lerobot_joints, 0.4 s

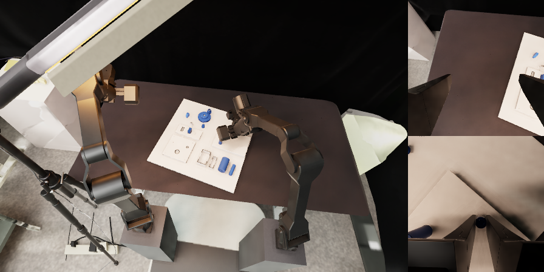R joints 25 115 79 -33 -2 0, 409 -57 40, 32 18 -93, 42 -91 -3, 9. L joints 26 84 93 -65 11 16, 335 378 284, 58 7 -81, 12 -99 0, 79. Camera -165 42 848, 56 3 -83, 11 -99 3
{"right_j1.pos": 24.7, "right_j2.pos": 115.0, "right_j3.pos": 79.0, "right_j4.pos": -32.5, "right_j5.pos": -1.7, "right_j6.pos": 0.4, "right_grip.pos": 11, "left_j1.pos": 26.2, "left_j2.pos": 83.9, "left_j3.pos": 93.5, "left_j4.pos": -65.2, "left_j5.pos": 11.0, "left_j6.pos": 15.9, "left_grip.pos": 92}

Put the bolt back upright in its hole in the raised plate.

{"right_j1.pos": 24.8, "right_j2.pos": 115.1, "right_j3.pos": 78.6, "right_j4.pos": -31.9, "right_j5.pos": -1.6, "right_j6.pos": 0.4, "right_grip.pos": 0, "left_j1.pos": 26.2, "left_j2.pos": 83.9, "left_j3.pos": 93.5, "left_j4.pos": -65.2, "left_j5.pos": 11.0, "left_j6.pos": 15.9, "left_grip.pos": 93}
